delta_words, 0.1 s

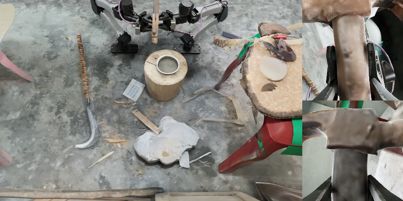R 34 890 903, 86 -12 -50, -4 95 -29, 34. L 40 901 939, -90 -16 -40, 1 -93 36, 36. Camera 1297, 1 89 45, 100 -1 0

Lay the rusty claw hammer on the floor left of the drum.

R right 2 up 4 away 2 tipnear 1 ccw 1 tipright 1 close 34 L left 3 down 5 near 1 tipaway 1 tipright 1 close 36
